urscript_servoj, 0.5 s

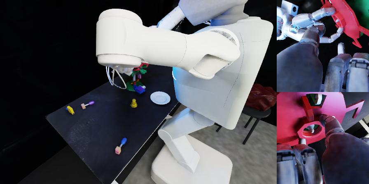R joints 129 -17 -51 95 -37 -10 -19, 507 1 223, -1 25 -97, -100 -2 0, 50, tips -52 -65 203, -51 -128 203, -26 -75 100, -5 -78 93, 13 -85 83. L joints 126 -56 -53 111 -25 -22 2, 473 98 269, 8 -85 -53, 95 22 -22, 43, tips -47 70 198, -46 122 199, -25 77 99, -4 79 94, 15 84 84. Camera -80 660 622, 51 -60 -62, -77 -64 0
servoj([2.2527, -0.2959, -0.8848, 1.6515, -0.6506, -0.1721, -0.3289]) # right
rq_move(122) # right
set_thumb([-0.052, -0.065, 0.203]) # right
set_index([-0.051, -0.128, 0.203]) # right
set_middle([-0.026, -0.075, 0.100]) # right
set_ring([-0.005, -0.078, 0.093]) # right
set_little([0.013, -0.085, 0.083]) # right
servoj([2.1990, -0.9745, -0.9192, 1.9408, -0.4442, -0.3810, 0.0381]) # left
rq_move(141) # left
set_thumb([-0.047, 0.070, 0.198]) # left
set_index([-0.046, 0.122, 0.199]) # left
set_middle([-0.025, 0.077, 0.099]) # left
set_ring([-0.004, 0.079, 0.094]) # left
set_little([0.015, 0.084, 0.084]) # left

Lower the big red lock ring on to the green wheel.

servoj([2.2368, -0.2888, -0.8886, 1.6448, -0.6574, -0.1850, -0.3282]) # right
rq_move(250) # right
set_index([-0.051, -0.129, 0.203]) # right
set_middle([-0.026, -0.076, 0.100]) # right
rq_move(135) # left
set_thumb([-0.047, 0.071, 0.198]) # left
set_index([-0.046, 0.121, 0.199]) # left
